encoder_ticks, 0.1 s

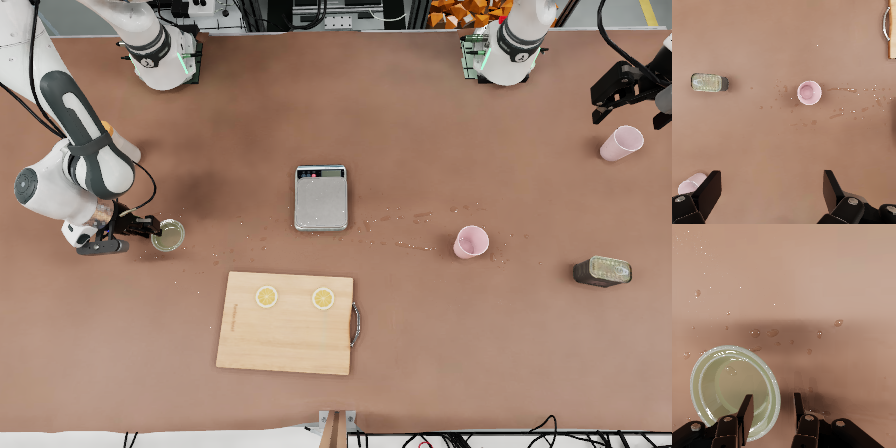R joints -4 26 3 -128 29 149 -27, 529 -497 26, -1 26 -97, 2 -97 -26, 35. L joints 3 -4 -13 -86 0 84 -2, 521 443 537, 3 0 -100, -14 -99 0, 84. Camera 853 25 1063, -32 -2 -95, 0 100 -2
2000,2342,2082,594,2376,3744,1737,35,2080,2005,1903,1067,2047,3000,2022,84

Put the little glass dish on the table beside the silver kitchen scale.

2003,2358,2082,606,2375,3748,1738,0,2080,2005,1903,1067,2047,3000,2022,84
